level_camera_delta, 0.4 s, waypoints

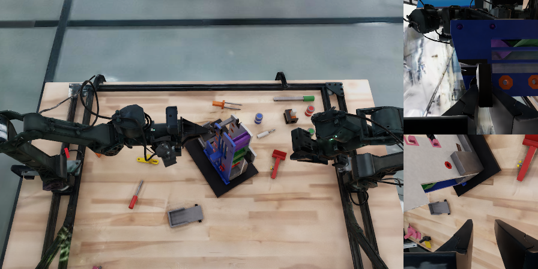R 246 822 321, -58 82 2, 82 58 -3, 19. L -4 768 373, 100 1 6, -1 100 -1, 9. Camera 1041, -1 90 43, 100 1 0

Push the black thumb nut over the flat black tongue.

R500500500500500500501 L507500505500500500491
